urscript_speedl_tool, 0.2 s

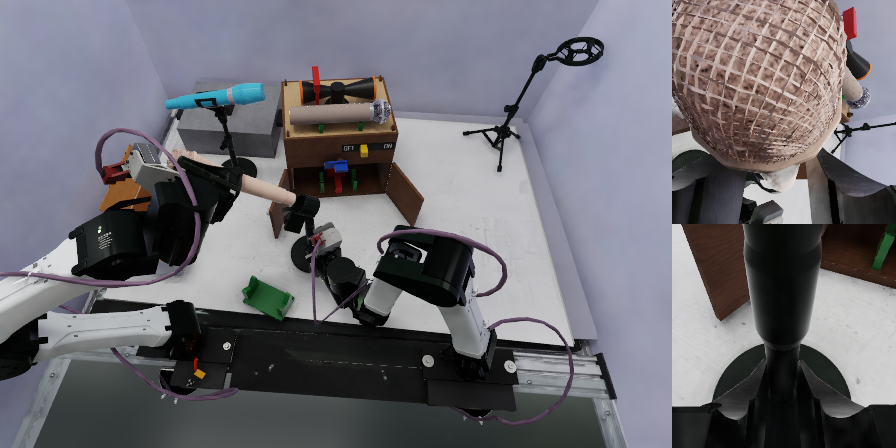R -43 794 442, -48 10 87, 88 -1 48, 17. L -178 510 416, 0 22 98, 59 -79 18, 33. Camera 849, 2 85 53, 100 -2 0

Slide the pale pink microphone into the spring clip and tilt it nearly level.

speedl(in_tool([0.000, -0.002, -0.001, 0.00, 0.00, 0.00]), a=5) # right
rq_move(255) # right
speedl(in_tool([-0.017, -0.003, 0.003, 0.00, 0.00, 0.00]), a=5) # left
rq_move(255) # left
